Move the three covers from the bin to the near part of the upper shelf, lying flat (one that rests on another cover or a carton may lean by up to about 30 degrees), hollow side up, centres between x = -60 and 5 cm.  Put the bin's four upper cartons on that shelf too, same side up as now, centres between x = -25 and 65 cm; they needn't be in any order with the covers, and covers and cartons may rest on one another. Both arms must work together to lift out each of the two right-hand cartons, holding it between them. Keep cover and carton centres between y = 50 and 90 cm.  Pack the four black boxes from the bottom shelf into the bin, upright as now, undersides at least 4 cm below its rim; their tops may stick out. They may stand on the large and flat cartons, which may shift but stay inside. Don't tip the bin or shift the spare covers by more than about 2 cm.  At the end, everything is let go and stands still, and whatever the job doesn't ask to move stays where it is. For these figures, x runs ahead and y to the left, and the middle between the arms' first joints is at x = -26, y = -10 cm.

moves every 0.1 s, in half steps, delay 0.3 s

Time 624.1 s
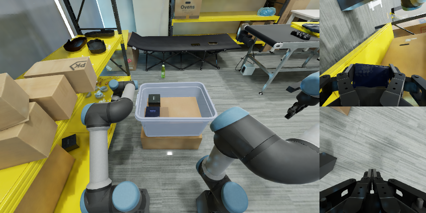C546 R667638360500600500591500541001 L394706415478546414466414462058

L610330598527602513490
L618332595523598521490
L636348595519592527490
L650360594517590531490
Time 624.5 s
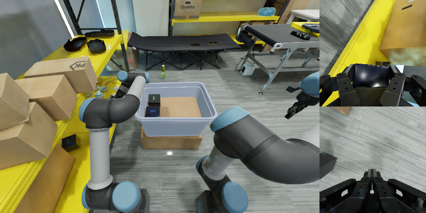C546 R667638360500600500591500541001 L402688424451560437446422468058

L670386587513586534490
L685406583511584534490
L701424572509578534490
L713436564509572536490
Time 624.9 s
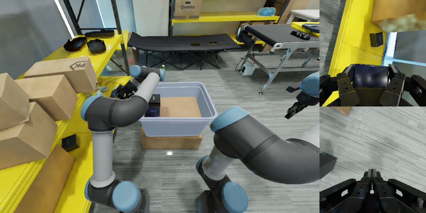C546 R667638360500600500591500541001 L419666437424558471443419485058

L720452547505566532490
L724464535501560530490
L727496525491558520490
L729524517482556513490
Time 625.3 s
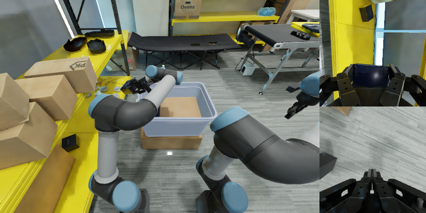C546 R667638360500600500591500541001 L442656446412547501453412499058

L727556511474556503490
L722578505470554497490
L720588503470556495490
L718590503470556495490
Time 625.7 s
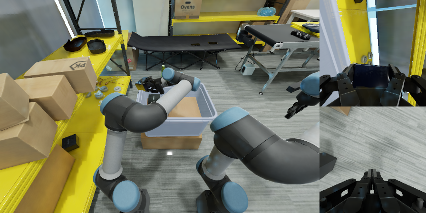C546 R667638360500600500591500541001 L468654450411539522462408512058

L718582505474558499490
L720574507478560503490
L691574513484554509490
L659576516490548510490
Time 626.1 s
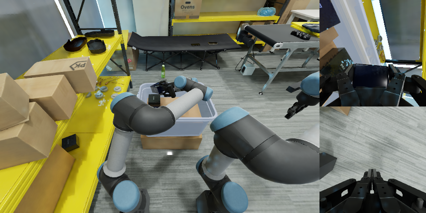C546 R667638360500600500591500541001 L494662451418544536466411531058

L603596518494534510490
L557614520498522508490
L525616519498512504490
L505612516500506502490
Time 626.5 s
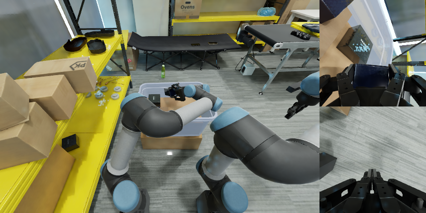C546 R667638360500600500591500541001 L517670452427546550476414544058

L497600514
L492590512
L492566510
L494546506
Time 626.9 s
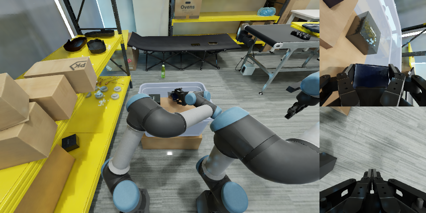C546 R667638360500600500591500541001 L522681454430545555480413546058

L496530504
L498520502
L500514502
L500512502
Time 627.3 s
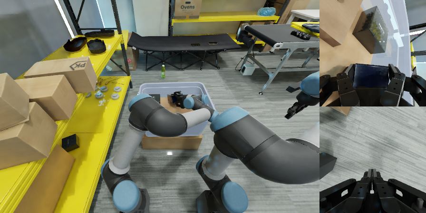C546 R667638360500600500591500541001 L521690455430545555480413546058

L500512500
L500510500
L500506500
hold
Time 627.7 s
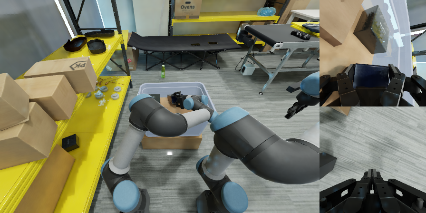C546 R667638360500600500591500541001 L521691456430545556480413546058

hold
hold
hold
hold
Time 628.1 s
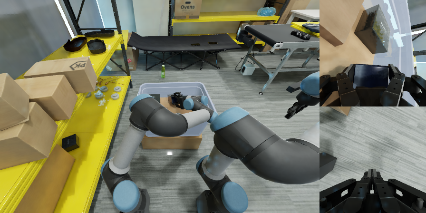C546 R667638360500600500591500541001 L521692456430545555481413546058

L500498498500500500527
L500498498500500500527
L500498498500500500527
L500498500500500500527
L500498500500500500527
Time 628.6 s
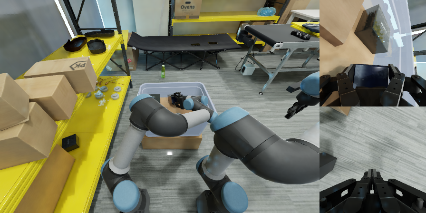C546 R667638360500600500591500541001 L521693456430545555481413546058

L502498500500500500512
hold
hold
hold
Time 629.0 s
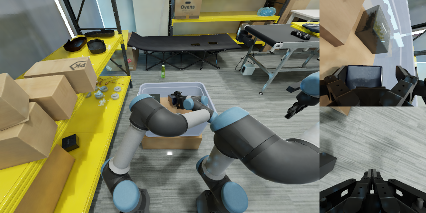C546 R667638360500600500591500541001 L521693456430545555481413546085

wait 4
L506510488
L509522476
L517528465
L518532459
L534512453
L548494446
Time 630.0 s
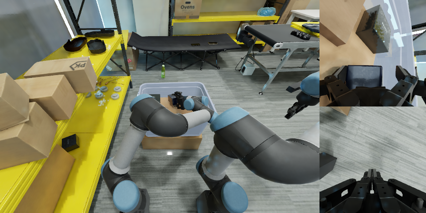C546 R667638360500600500591500541001 L522693455430545555481413546085

L556476444
L562464444
L532460457492502504500
L499460472484504509500
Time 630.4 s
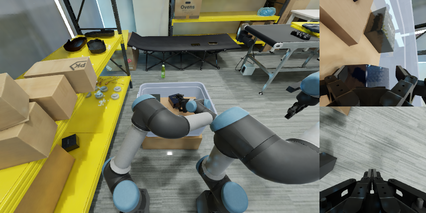C546 R667638360500600500591500541001 L526695449430545555481413546085

L485470485486504507500
L482480493488502506500
L486488497492502502500
L490494498
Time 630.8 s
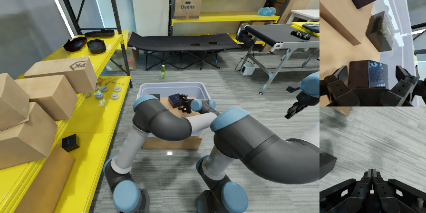C546 R667638360500600500591500541001 L530691444429545555483414549085

L492496498
L494498498
L494500498
L496500498
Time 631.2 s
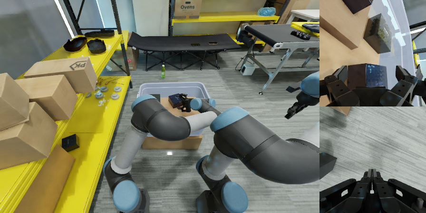C546 R667638360500600500591500541001 L529689444429546554485416552085

hold
hold
L466484505486502509475
L430466509473506517475
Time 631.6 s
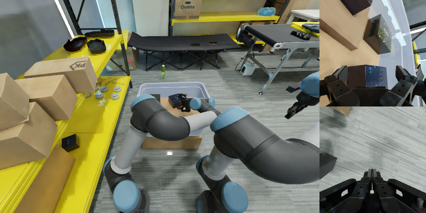C546 R667638360500600500591500541001 L529689443429546554485416553085

L383444527457512526475
L345428540445516532490
L318418553437520536484
L302414564434522541500
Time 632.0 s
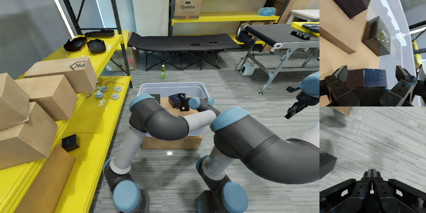C546 R667638360500600500591500541001 L525687444429547552488418557080

L292416562427524539500
L286418560421524537500
L284430548413524531500
L281440537405522528500
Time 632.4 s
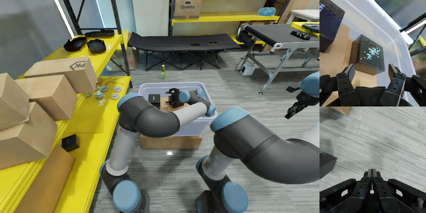C546 R667638360500600500591500541001 L505678450425548546503434575060

L289458526403524518500
L295472520402524508500
L299484522408526500500
L301490526414528493500
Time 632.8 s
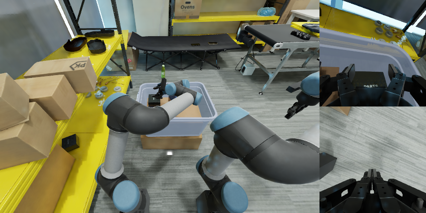C546 R667638360500600500591500541001 L478670456422552535519466592060

L297506534420530489500
L293520542421532485500
L294552546419536481500
L294576546417538479500
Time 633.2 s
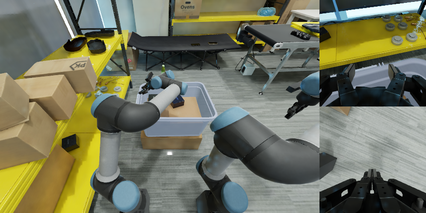C546 R667638360500600500591500541001 L457668458423560522528501596060

L295600540415540477500
L297618536415540477500
L301628528415540475500
L305632522415538473500
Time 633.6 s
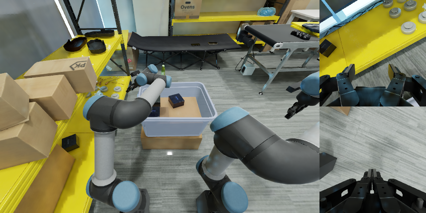C546 R667638360500600500591500541001 L432671462429570509541530586060

L308632516417538469500
L312628511416536463500
L316628507420538455500
L318626505424538449500
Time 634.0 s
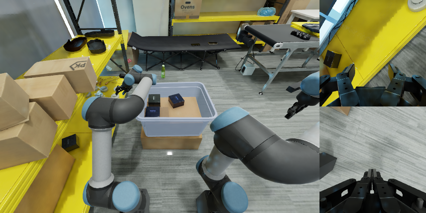C546 R667638360500600500591500541001 L405686467438578491560554559060

L320628493432540441500
L321628483439540434500
L324624463451542432500
L326620445461544427500
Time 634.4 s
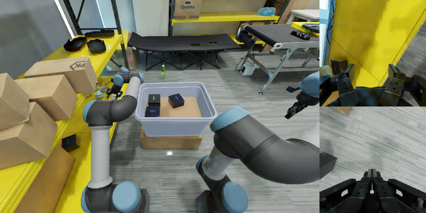C546 R667638360500600500591500541001 L382700468449582473576557530060

L329610423471546427500
L332600406479548425500
L338588388487548424500
L343578376493550424500
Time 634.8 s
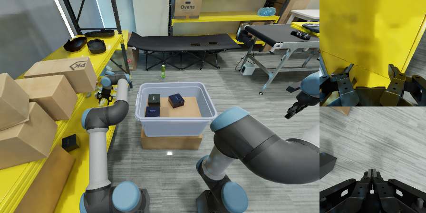C546 R667638360500600500591500541001 L361714464467586462593537504060

L350564362497548424500
L356552354501548426500
L364542341503548430500
L367534335505548432500
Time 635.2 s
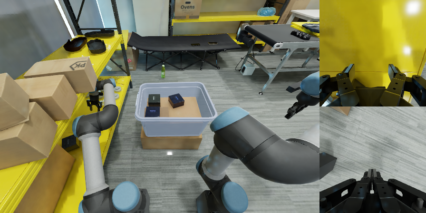C546 R667638360500600500591500541001 L341724452487591460598506483060

L373526329507550436500
L375522325510550440500
L379516321514550443500
L383514320518552445500
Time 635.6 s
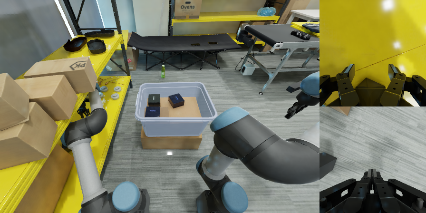C546 R667638360500600500591500541001 L324729434507592462590478463060

L387510318524552447500
L389508316528552449500
L395508320530550457500
L399506326533546463500
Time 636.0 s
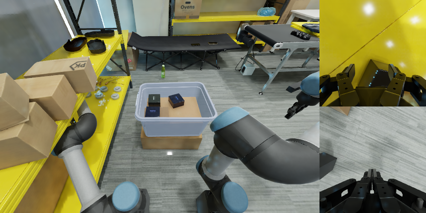C546 R667638360500600500591500541001 L309730412521591464573460444060

L416506349529538471500
L429506373527532477500
L453504412519522485500
L470504445512514492500
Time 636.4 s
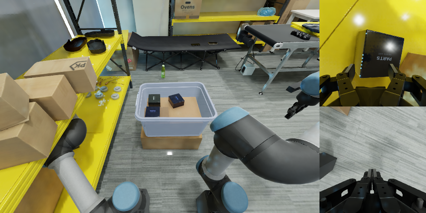C546 R667638360500600500591500541001 L296731391532590469551456426060

L485502471508508496500
L491500486
L496500494
hold
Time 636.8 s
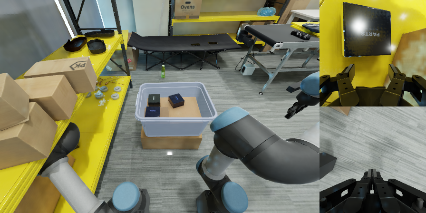C546 R667638360500600500591500541001 L289731379536590473540460418060

hold
hold
hold
hold
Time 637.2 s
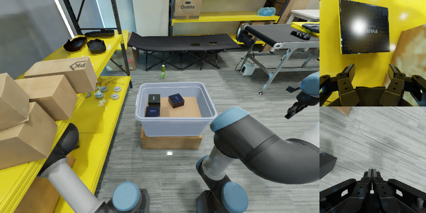C546 R667638360500600500591500541001 L288732377536590474538461416060

L502514498492496506500
L502526496484494511500
L502548492477490517500
L502566490469488521500
L504576494473490517500
L506582498480492513500
L520570507486496507500
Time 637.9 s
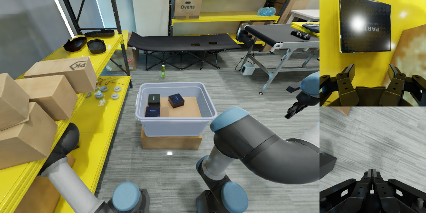C546 R667638360500600500591500541001 L288734377533590471542458419060

L533554515492498502500
L549538526500504490500
L562524538507510478500
L576510547513512467500
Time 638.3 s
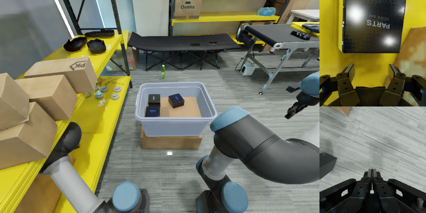C546 R667638360500600500591500541001 L289742376529589464547454425060

L588504553515512461500
L598504554512506459500
L606504556509502462500
L610504554503496464494
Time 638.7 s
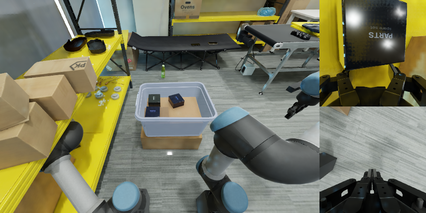C546 R667638360500600500591500541001 L295744380534587465542453423060

L614504554497492466494
L614506552497490468491
L614506552499490468491
L612506556507500466500
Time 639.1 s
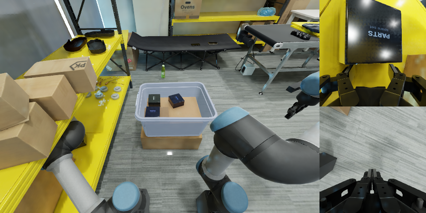C546 R667638360500600500591500541001 L307744386547582468534450420060

L612508558515508461500
L612506558524516459508
L614508556530522455509
L616512549532528455509
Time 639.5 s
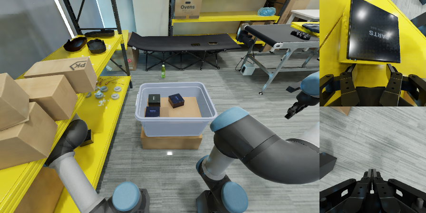C546 R667638360500600500591500541001 L320744393558576470529446421051

L618512545534532453509
L618516537534536455500
L617518531534538455500
L615520524534538455500
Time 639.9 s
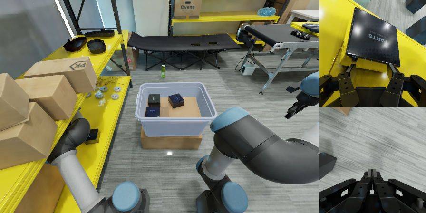C546 R667638360500600500591500541001 L333743399569568474513453413058

L611522518534538457500
L602520510536538457500
L594520504538536458500
L574518501533528465500
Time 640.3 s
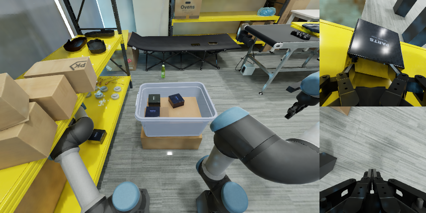C546 R667638360500600500591500541001 L346744404576559472492466406060

L558516500525522471500
L544514498519516477500
L536514499515512481500
L526514497510508488500
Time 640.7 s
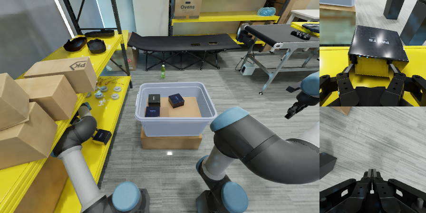C546 R667638360500600500591500541001 L357745405581550469474484405060

L518512497506506492500
L512512498502504494500
L508510498
L508510498
